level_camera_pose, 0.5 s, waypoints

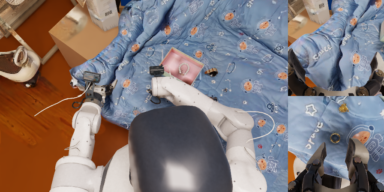R 81 1182 446, -1 97 26, 100 -1 8, 37. L -185 1044 472, 17 28 94, 98 0 -17, 126. Camera 1239, 0 94 34, 100 0 0
R520796362499597526600499508037 L454761368517528594598500483126

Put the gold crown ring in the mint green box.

R520805361499597526600499508038
